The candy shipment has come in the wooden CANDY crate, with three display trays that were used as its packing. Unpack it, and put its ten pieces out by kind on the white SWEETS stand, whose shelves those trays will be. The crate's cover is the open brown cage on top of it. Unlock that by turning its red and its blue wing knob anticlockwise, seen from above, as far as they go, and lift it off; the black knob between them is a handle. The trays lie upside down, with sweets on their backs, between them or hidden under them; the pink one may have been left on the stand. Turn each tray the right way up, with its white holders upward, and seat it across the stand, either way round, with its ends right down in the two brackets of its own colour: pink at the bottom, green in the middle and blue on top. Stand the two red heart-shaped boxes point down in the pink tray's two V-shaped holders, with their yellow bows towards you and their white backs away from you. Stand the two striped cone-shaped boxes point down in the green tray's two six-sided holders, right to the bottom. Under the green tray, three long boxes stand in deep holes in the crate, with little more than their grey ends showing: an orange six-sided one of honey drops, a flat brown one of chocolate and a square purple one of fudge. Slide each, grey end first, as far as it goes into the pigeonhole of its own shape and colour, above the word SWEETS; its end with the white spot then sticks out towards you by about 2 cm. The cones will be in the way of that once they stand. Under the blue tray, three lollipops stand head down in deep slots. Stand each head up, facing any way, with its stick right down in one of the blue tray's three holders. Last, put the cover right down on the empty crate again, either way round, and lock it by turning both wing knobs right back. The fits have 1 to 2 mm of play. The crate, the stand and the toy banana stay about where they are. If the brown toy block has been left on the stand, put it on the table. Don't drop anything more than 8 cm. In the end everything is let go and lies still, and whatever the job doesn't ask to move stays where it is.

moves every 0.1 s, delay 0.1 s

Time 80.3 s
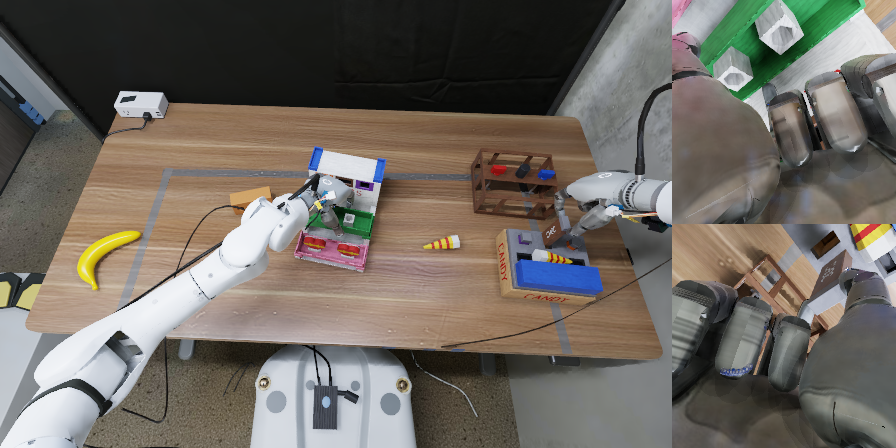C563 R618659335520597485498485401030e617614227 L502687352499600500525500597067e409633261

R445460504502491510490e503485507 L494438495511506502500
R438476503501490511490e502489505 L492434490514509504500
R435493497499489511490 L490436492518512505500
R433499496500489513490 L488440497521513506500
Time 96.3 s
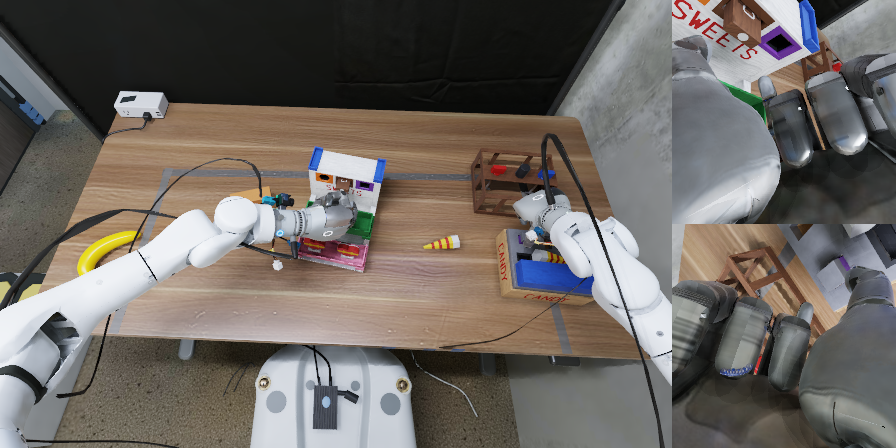C563 R609681338550587494488500401038e618614220 L500678358523526594597499476051e397617264

R502499501
hold
hold
hold
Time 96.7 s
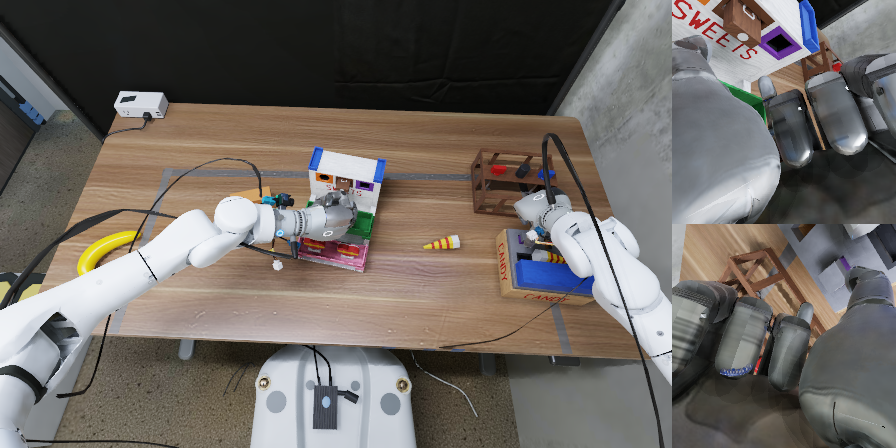C563 R610680338550586494488500401038e618614220 L500678358523526594597499476051e396618263

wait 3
R502506499500499500500 L503499493502502498500
R503513499500497500500 L505498486504504497500
R505519497 L510498473507510495500
R506521496e495514496 L515497463511515493500
R504517497e494516496 L514499453512517492494
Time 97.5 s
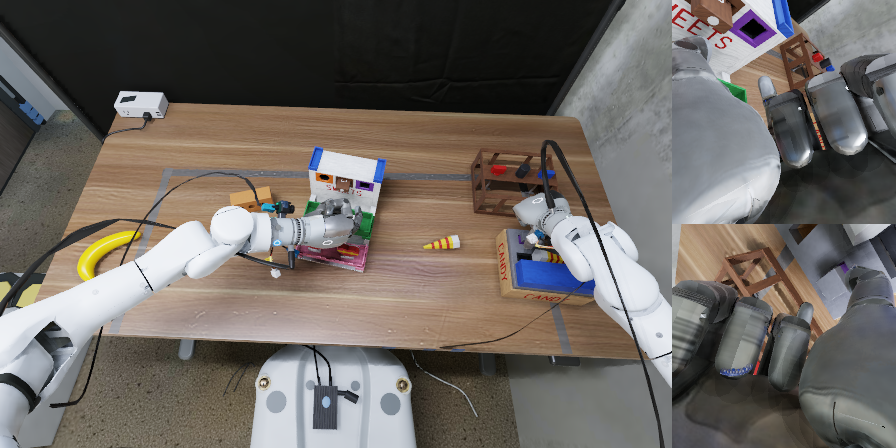C563 R612686338551586496491501400038e618615220 L505673349537512592593495463051e394620260

R501512498 L512500448513517492494
R501505499500501500492 L507502444513517492495
R501503499500500500492 L505503441513518492500
R500503499500500500477 L500505438513518492500
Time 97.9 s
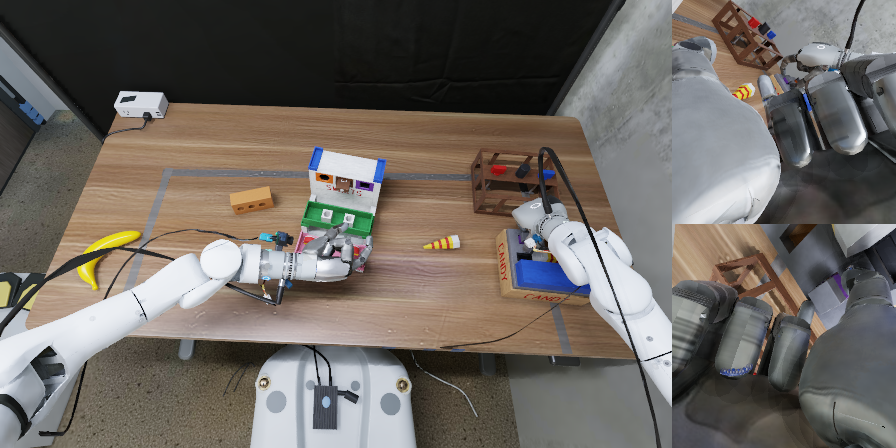C563 R612688338550586495490500401030e617619219 L510670327560486579579494439044e392624253

R500502499500500500479 L498506437513518491500
R500502499500500500492 L500506444511516492495
R500502499500500500492 L505504453510514493495
R500501499500500500492e497506498 L513497479506508496500
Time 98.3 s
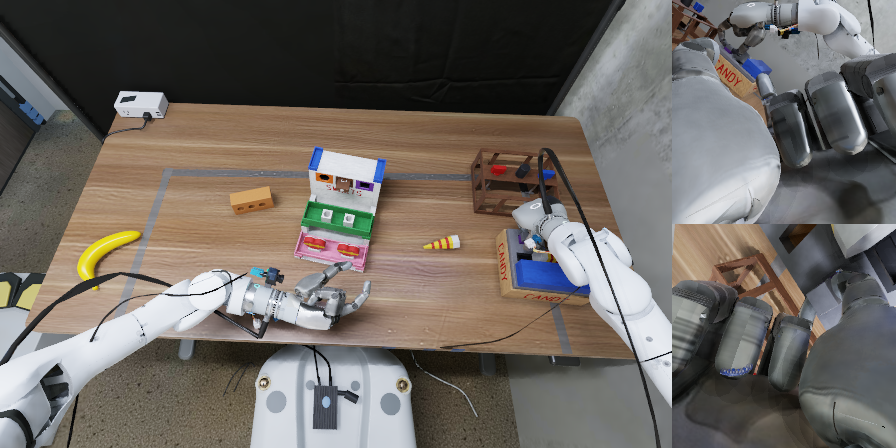C563 R612689338550586496490501401018e616619219 L509669305573465559562498421039e393629249

R500501499e497506498 L517496501502503499500
R500491499 L512494506
R499480499 L506496503
R500470500 L502499501
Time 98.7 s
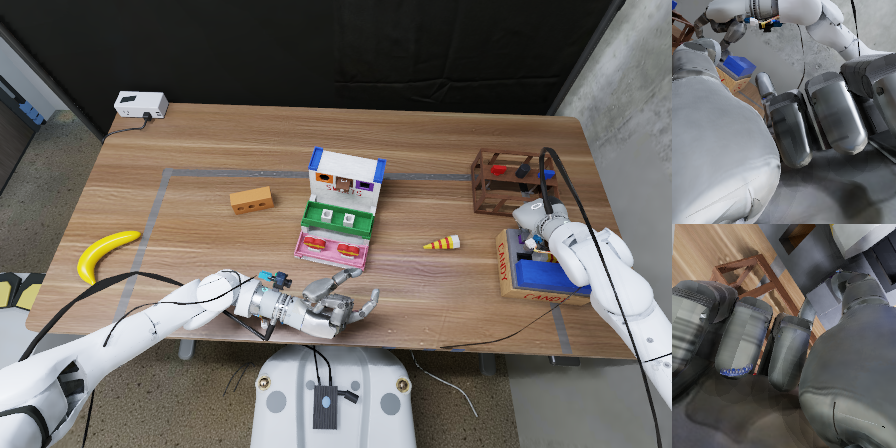C563 R612686338550587495489500401018e617618219 L513668305574463556560498420039e396631251

R500467501
R500466501
R500466502e500499501
R485466504500496504490e498503504
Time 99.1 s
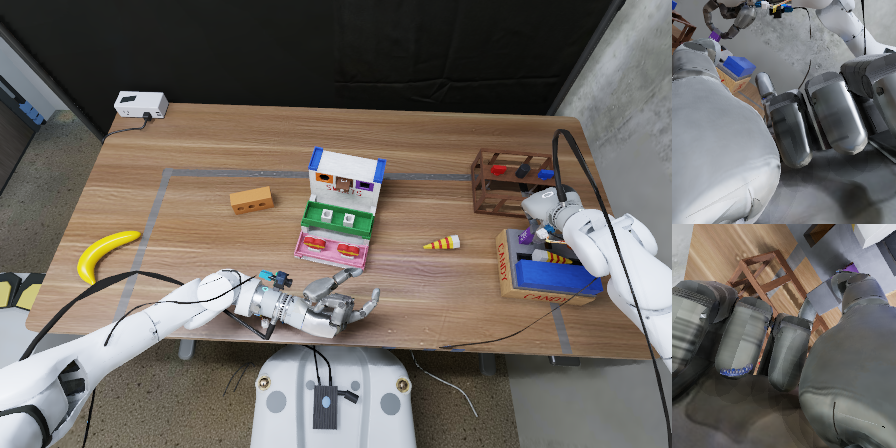C563 R612674337550586494490499401018e618615219 L513668305574463556560498420039e396631251

R469467506499493510490
R453467507499488514490
R446468508499487516490
R443481504499486517490
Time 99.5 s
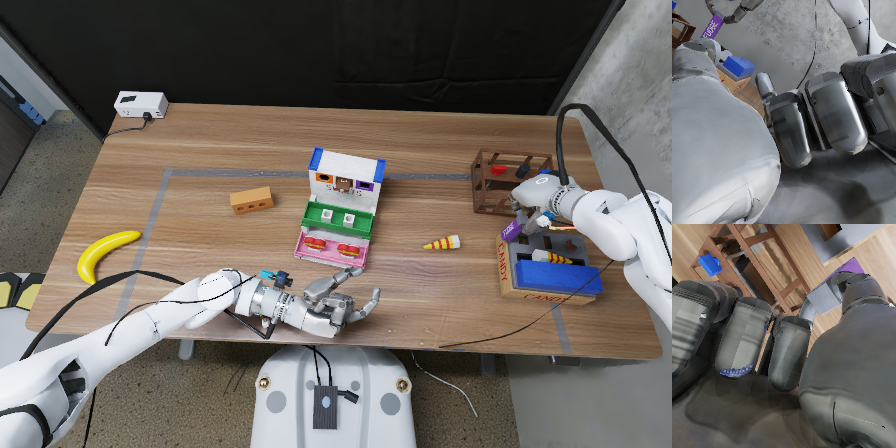C563 R594664338533594497505495400018e617615222 L514668305574463556560499420039e396631251

R440494501499485518490
R440502495498485519490
R440503492498485519490
R443499488498485519490
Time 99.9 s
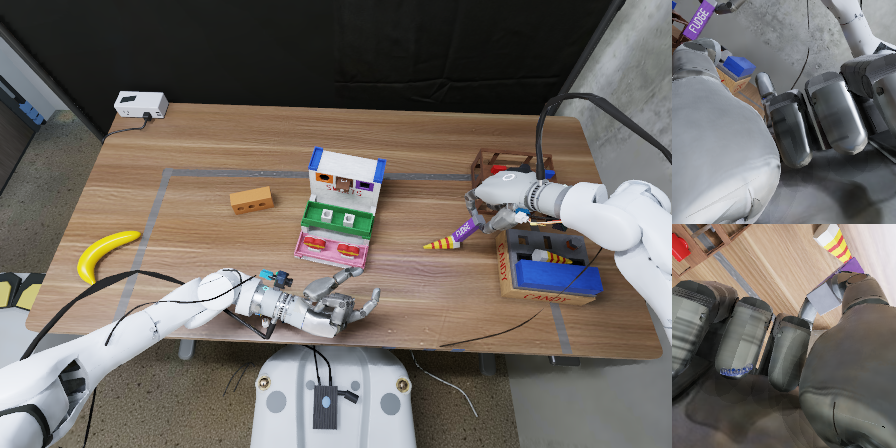C563 R569664336507600498528496404018e614620227 L514668305574463556560499420039e396630251

R444496485497485519490 Le499496504
R449491483497485519490 Le499496504
R452488481498484519490 L499498502
R458484479498485519490 L498499502
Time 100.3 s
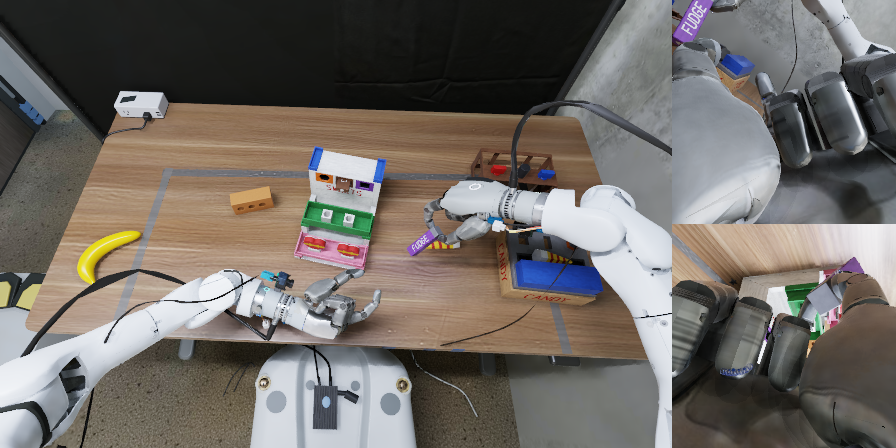C563 R546662327480598492550503413018e610625232 L514668305574463556559499420039e396630252

R462482477498486518490 L499501499
R471483479498488515490
R477484481498489513490
R489490491500494507490
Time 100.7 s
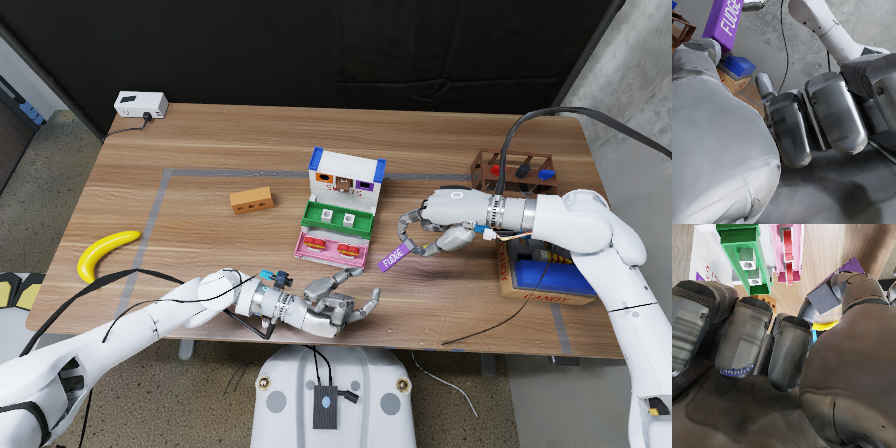C563 R533655318460590482563513423018e607628235 L514668305574463556560499420039e396630252

R497496500
R500498502
R500498502
R500498502
R500498502
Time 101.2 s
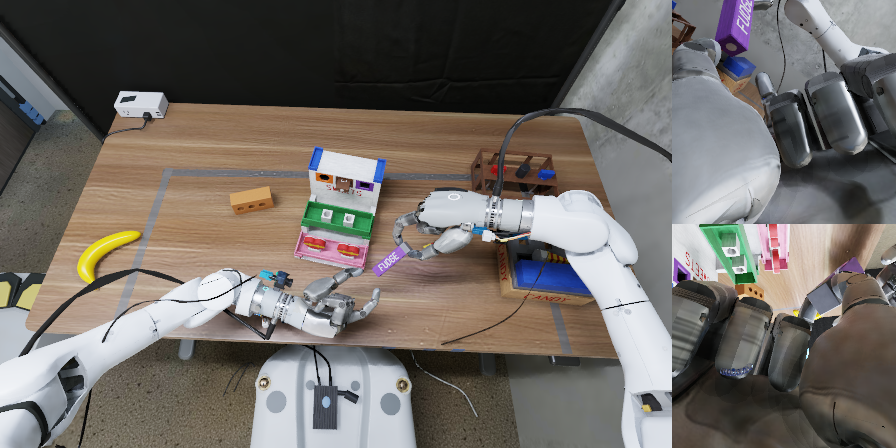C563 R532655317459589482564514424018e606629236 L514668305574463556560499420039e396630252

R500498501
hold
hold
hold
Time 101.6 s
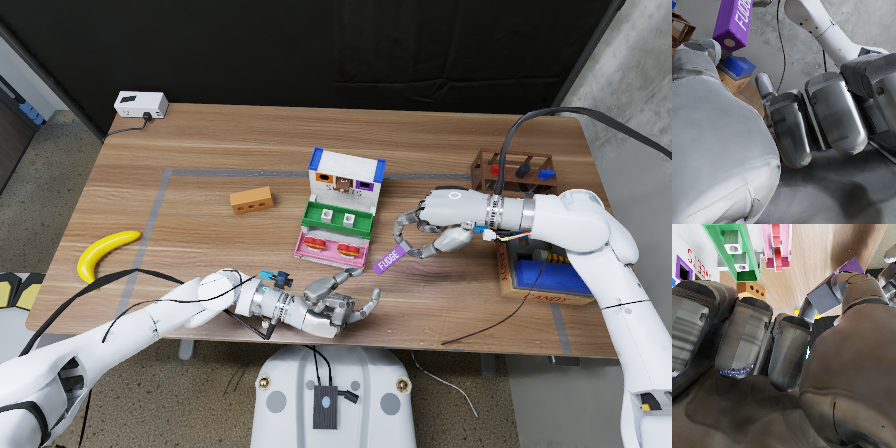C563 R532654318459589483564515424018e606629236 L514668305574463556560499420039e398630253

hold
L505501506501503498500
L510501511503505495500
L518498516503505495500
L522495516502505496500
L519493512501503498500
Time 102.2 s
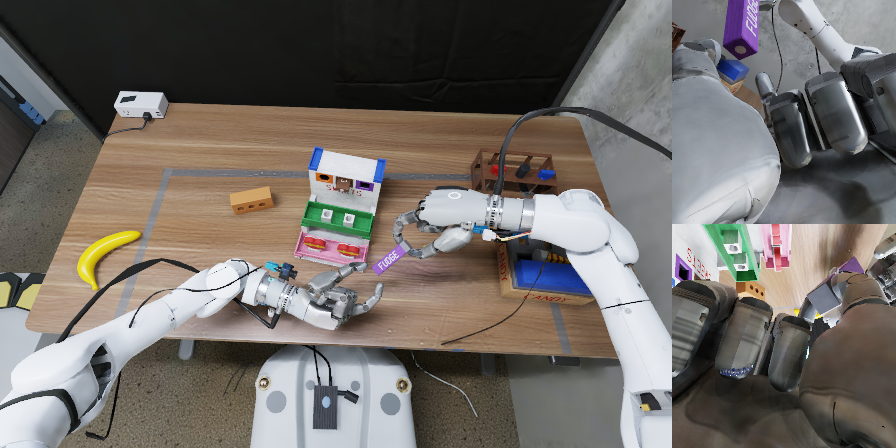C563 R532654318459589483564515424018e606629236 L518668309576458549554498416039e405633257

L514493509
L507496504500500499491e504493510
L503499502500500499491e502493509
L501498503501500501477
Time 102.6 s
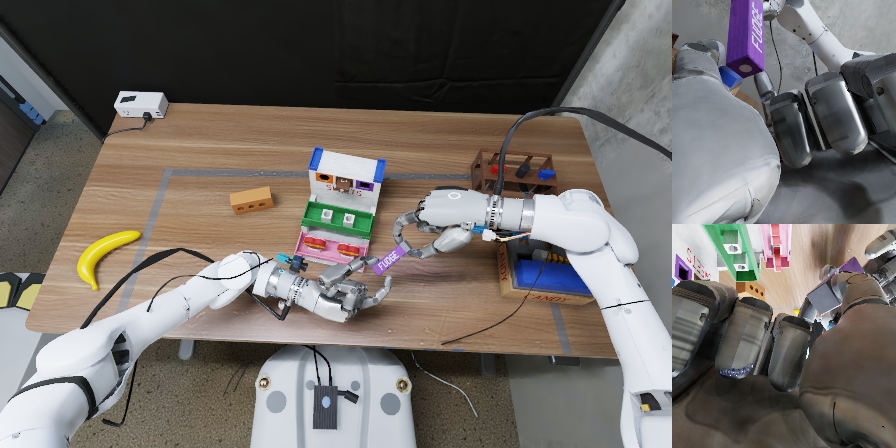C563 R532654318459590483564515424018e606629236 L521668310576457549553497415029e410633261

L502496505501499500480
L501498500500500500492
L501498500500500499492
L501498500500500499492
